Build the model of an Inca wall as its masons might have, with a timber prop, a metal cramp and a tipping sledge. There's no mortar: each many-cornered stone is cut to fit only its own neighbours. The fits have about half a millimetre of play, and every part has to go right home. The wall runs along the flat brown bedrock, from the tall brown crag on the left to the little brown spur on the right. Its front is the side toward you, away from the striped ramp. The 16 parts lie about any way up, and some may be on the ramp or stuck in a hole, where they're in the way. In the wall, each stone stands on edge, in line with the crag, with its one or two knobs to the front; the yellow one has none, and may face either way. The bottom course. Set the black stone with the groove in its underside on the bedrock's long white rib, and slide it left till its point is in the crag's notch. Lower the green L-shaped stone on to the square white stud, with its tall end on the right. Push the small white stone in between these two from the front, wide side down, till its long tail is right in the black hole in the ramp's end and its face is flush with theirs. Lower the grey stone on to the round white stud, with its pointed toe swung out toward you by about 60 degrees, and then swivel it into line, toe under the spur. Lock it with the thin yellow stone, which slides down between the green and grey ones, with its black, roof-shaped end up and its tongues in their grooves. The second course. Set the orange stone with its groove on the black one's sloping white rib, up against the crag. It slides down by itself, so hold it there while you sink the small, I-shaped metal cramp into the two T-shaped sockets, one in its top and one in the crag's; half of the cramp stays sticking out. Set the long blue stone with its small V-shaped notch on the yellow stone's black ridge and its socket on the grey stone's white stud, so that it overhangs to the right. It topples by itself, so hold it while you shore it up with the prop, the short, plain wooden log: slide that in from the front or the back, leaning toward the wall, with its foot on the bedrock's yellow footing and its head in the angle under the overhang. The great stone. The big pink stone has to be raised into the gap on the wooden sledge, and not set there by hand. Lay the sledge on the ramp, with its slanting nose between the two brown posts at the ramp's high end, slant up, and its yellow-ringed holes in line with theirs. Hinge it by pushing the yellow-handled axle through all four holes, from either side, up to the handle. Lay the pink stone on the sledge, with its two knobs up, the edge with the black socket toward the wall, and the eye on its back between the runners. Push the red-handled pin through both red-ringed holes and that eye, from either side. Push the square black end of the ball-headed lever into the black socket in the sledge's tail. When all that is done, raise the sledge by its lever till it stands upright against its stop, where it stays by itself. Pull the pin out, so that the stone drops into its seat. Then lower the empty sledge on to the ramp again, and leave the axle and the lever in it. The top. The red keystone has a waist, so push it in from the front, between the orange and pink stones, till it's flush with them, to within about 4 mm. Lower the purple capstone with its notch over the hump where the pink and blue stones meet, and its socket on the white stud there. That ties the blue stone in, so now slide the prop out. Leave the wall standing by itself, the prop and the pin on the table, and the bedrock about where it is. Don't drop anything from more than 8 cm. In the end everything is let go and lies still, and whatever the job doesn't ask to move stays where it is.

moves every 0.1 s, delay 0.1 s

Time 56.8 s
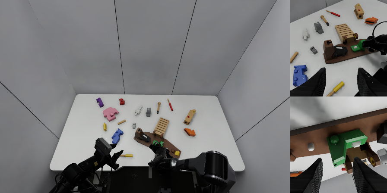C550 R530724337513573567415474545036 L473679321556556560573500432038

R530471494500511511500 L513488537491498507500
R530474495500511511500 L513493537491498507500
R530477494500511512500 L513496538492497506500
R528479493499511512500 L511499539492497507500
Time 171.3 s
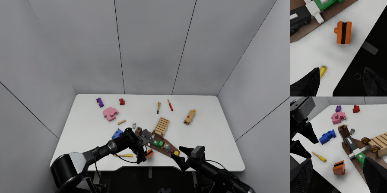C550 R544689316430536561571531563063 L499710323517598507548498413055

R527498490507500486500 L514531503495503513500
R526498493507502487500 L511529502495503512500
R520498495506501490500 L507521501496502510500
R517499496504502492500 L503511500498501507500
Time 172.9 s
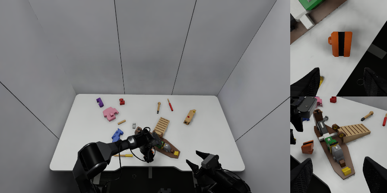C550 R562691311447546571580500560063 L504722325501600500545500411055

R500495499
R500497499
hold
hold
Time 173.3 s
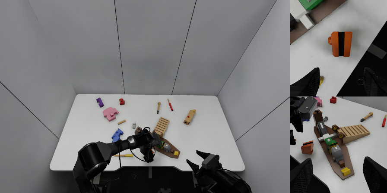C550 R563690311447546571580500560063 L504722325501600500545500411055

hold
L500510500
L499520500499501500500
L499527500
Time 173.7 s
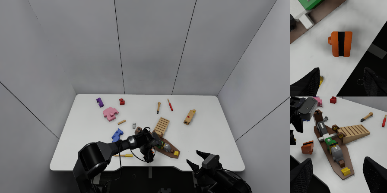C550 R563689311447546571580500560063 L504723325500600500545500411055

L499530500
L499521501
L499518501
L498517501
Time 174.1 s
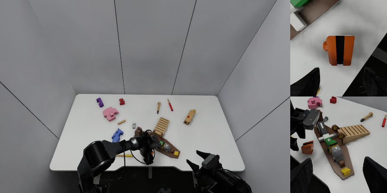C550 R563689311447546571580500560063 L504731324499600499545499411055

L498518501
L498513501
L498511501
L498510501
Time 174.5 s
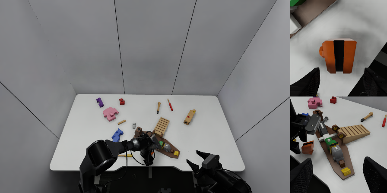C550 R563689311447546571580500560063 L504735324500600499545499411055

L498512501
L497512501
L497512501
L497511501
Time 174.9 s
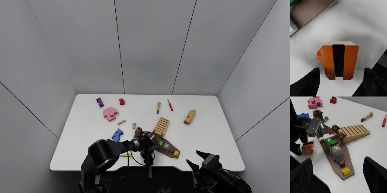C550 R563689311447546571580500560063 L504738324500600499545499411055

L497508501
L497505500
L497503500
L497503500
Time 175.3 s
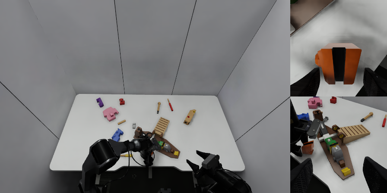C550 R563689311447546571580500560063 L504740324500600499545499411055

L497503501
L498503501
L498502501
hold
hold
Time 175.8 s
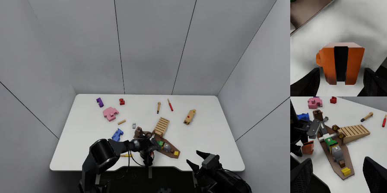C550 R563689311447546571580500560063 L504740325500600499545499411055

hold
hold
hold
L500500500500500500460
L500500500500500500460
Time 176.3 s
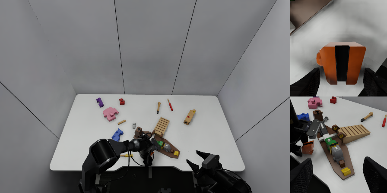C550 R563689311447546571580500560063 L504740325500600499545499410048

L500500500500500500461
L500500500500500500471
L500500500500500500471
L500500500500500500471
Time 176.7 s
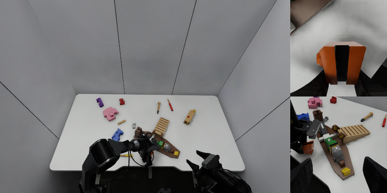C550 R563689311447546571580500560063 L504740325500600499544499410030

L500494500
L500487500
L500482500
L501476500
L503479502
L504485502
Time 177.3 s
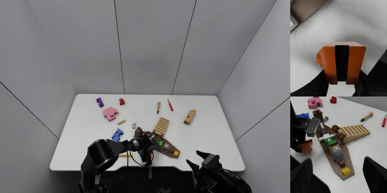C550 R563689311447546571580500560063 L503738324499600499545499410030

L503490502
L503491502
L503491502
L503491502
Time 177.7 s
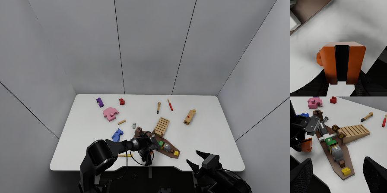C550 R563689311447546571580500560063 L503736324499600499545499410030

L503493502
L502496501
L501498500
hold
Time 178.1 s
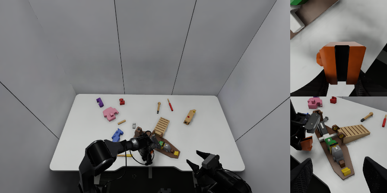C550 R563689311447546571580500560063 L504735325500600499545499411030

hold
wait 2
R494496501493501504485 L503497511505502494490
R488493502486502508485 L505495522510505489490
R482491503481502511493 L505493530515507485490
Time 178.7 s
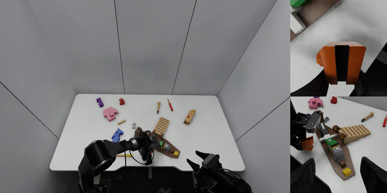C550 R562688311446546570580503560053 L504734326503600501543500410030

R480491504478503512500 L504492532517508484490
R479492505478503512500 L503489532519509485490
R479492506477503512500 L503487531519509486490
R478493508477504512500 L502484530520509487490
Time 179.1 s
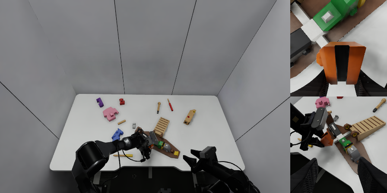C550 R555684312441553561580528553049 L506730336521596518537509408030

R477493509478503511500 L501481529521508487490
R476493511478504511500 L500478527522508488490
R476494511478504511500 L499476526522508488490
R475494512477504511500 L498480520519507491490
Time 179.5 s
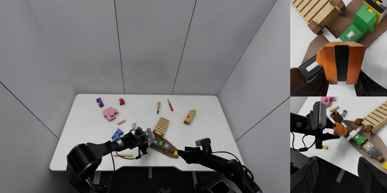C550 R547681315436558550576550540049 L506724346537586535531524408030

R475495513477504511500 L498484515515505493490
R475496515477505511500 L501482513514503492490
R476497517477506511500 L504478515516504491490
R475497519477506511500 L499475514518505492490
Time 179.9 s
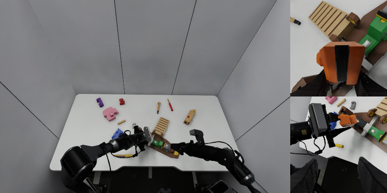C550 R539678320430559539570568523049 L506717351546576547529537412030

R475498519478506511500 L492476513519505494490
R475499520478506511500 L489473511521505494490
R476500522477506510500 L490469511523505493490
R476501523477506510500 L491465509525505493490
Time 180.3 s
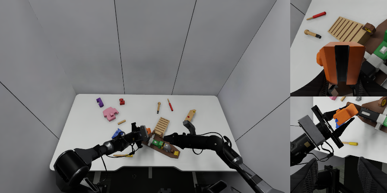C550 R530677327425559529561579500049 L503709356554561558527553419030

R476501524477506511500 L490463508525505493490
R476503524477506511500 L489462504526504494490
R476504525477506511500 L488461502525503494490
R478505525479506510500 L493473500518502495490
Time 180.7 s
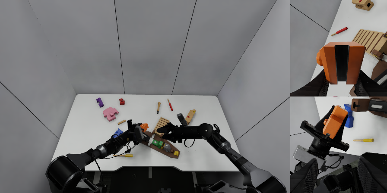C550 R522677336419555522550583476049 L500697359560540569527571435030

R482506522481505509500 L496485500509501496490
R486505518484504508500 L499494499504501498490
R492504511490502505500 L500498499
R493504509492502504500
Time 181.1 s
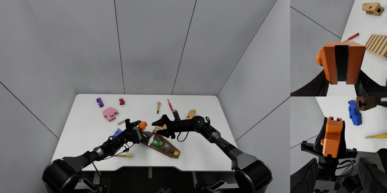C550 R516678343415551517540581457049 L498692359562531572528577442030

R494504508492502504500
R494504509492502504500
R495504508492501503500
R495504507493501503500
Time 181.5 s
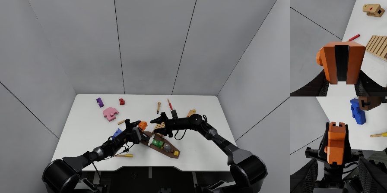C550 R514679346414548516535580451049 L499692359563530572529577443030

R495504506493501503500
R495504506493501503500
R496504505494501502500
R498503503496500502500
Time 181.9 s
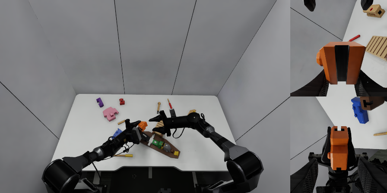C550 R512679348413547515532578446049 L499692359563529572529577444030

R500502501497499501500
hold
R501502500
R501503499
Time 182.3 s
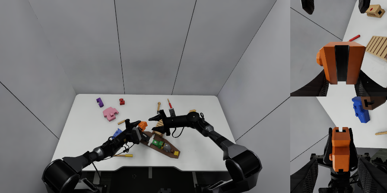C550 R511679349412546515531577444049 L499692359563529572529577444030

R501503499
hold
hold
hold
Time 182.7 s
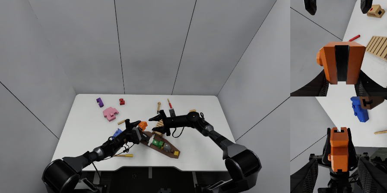C550 R512680349412546514531576444049 L499692359563529572529577443030

hold
R492505501
R485509501501501500500
R487507502
R486506503
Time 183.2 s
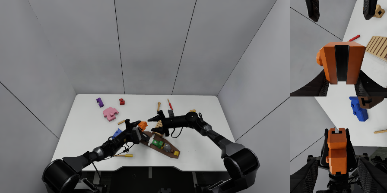C550 R510681349412546513531576443049 L499692359563529572529577443030

R487507503
R486507503
R489503503
R491501504
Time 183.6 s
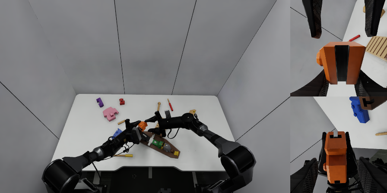C550 R506684350412546513531576442049 L499692359563529572529577443030

R492501503
R491502503
R490503503
R490503503
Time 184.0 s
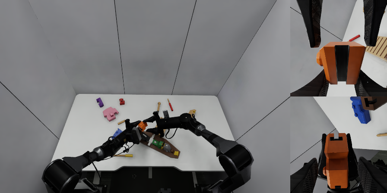C550 R504685350412546514531576442049 L499692359563529572529577443030

R492502503
R495500502
R497498502
R497498502
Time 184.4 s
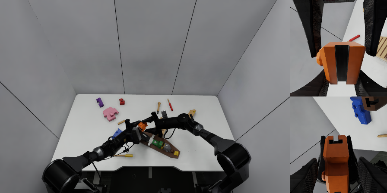C550 R502686351412546514531576442049 L499692359563529572529577443030

R498498502
R498499501
R498499501
hold
hold
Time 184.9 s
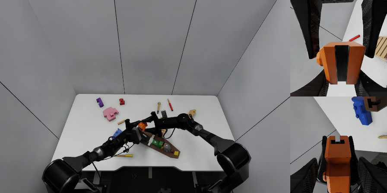C550 R501686351412546515531576443049 L499692359563529572529577443030

hold
hold
R500500500500500501460
R500500500500500501460
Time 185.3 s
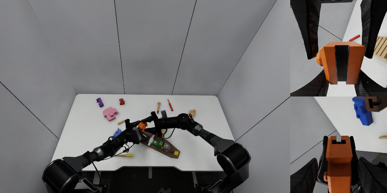C550 R501686351412546515531577444042 L499692359563529572529577443030

R500500499500500500466
R501500499499500500471
R501500499499500500471
R501500499499500500471
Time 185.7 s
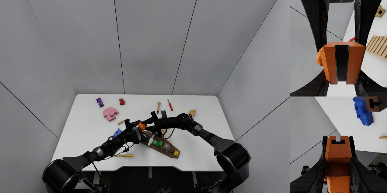C550 R501686351412546515531577444030 L498692359563529572529577444030

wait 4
L500500500500500500523
L500500500500500500523
L500500500500500500519
hold
hold
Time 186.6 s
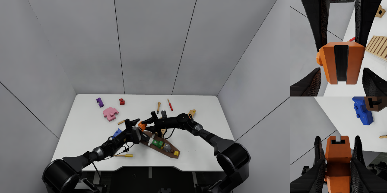C550 R501686351412546515530576443030 L498692359563529572529577444052

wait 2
L491497490
L483493480
L476489471499500500500
L473488469
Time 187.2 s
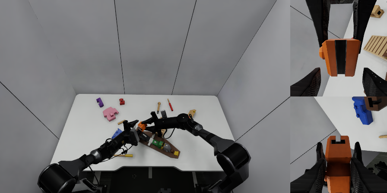C550 R501686351412546514531576443030 L495690355563529572530577443052

L476490473
R510502498506501495490 L471491478495493497500
R521504496511503490490 L464490483492487494500
R519503499510503491490 L472494490492488495500
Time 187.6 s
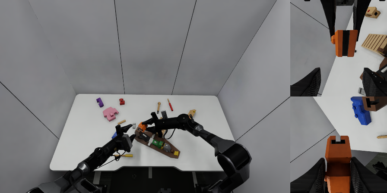C550 R502686350413547514532576444030 L488686347562529573531576443052

R522505504512504489490 L473497490490487493500
R526508506514505487490 L472498487488486490500
R531512509517506484490 L471509482484486493500
R532514513518506483490 L473521480480488497500
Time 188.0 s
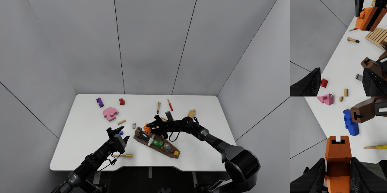C550 R510689348421556523543579455030 L477684343552533579547566441052

R531514516518506484490 L482512483486492495500
R530513517518505484490 L490496487494494490500
R529511519518504484490 L492491482494495485500
R528510521519503483490 L490493475490494483500
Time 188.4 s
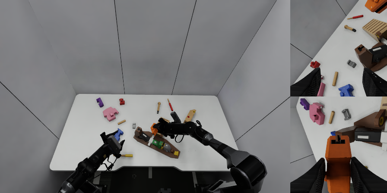C550 R519694351432564535555577466030 L471687339546541579556555438052

R526508523520503484490 L490503467485495482500
R525507524520503484490 L491509463482496482500
R521504525521501485490 L496511459481499482500
R519502525521500486490 L500512456480502483500
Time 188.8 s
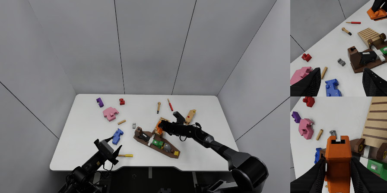C550 R529699357447569549571568482030 L467685328550540577571532437052

R515500524521498486490 L505512454481505484500
R512500524520497487490 L507512453482506484500
R507499519515498491490 L506509466487505489500
R504493521516500494490 L505506480493504494500
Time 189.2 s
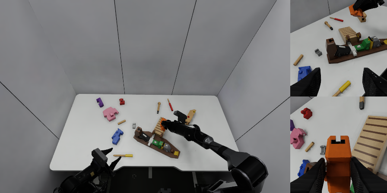C550 R534700362455566560581559495030 L468688315559544568572509431052

R503486524519501497490 L502503491498502498500
R502491519516499496490 L501502496
R501500512511497493490 L500501498
R499506509510494490490 L500501498
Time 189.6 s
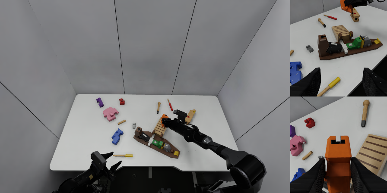C550 R535699367458559569585552508030 L469689311563544564571500430052

R497507510513492488490 L500501498
R493503512516490489490
R489499513519488490490
R484497511520486492490
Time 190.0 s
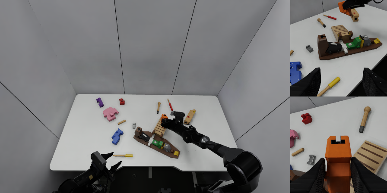C550 R535702369459557571590538522030 L469690310563544563571500429052

R481496508519485494490
R477496503518484495490
R475497499517482496490
R472498494517481497490
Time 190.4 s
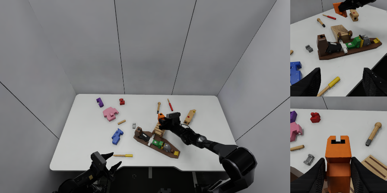C550 R531703371452548573587523543030 L469690310564544563570500429052

R470499491516480498490
R469500486514479500490
R468500482513478500490
R467502477511477501490
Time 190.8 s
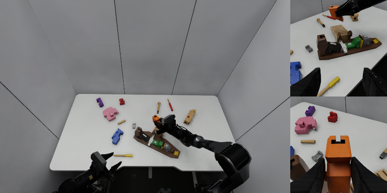C550 R523704369439541568576509564030 L469690310564544563570500429052

R468504473510476502490
R469509469508476503490
R471513466506476504490
R479509474504483504490
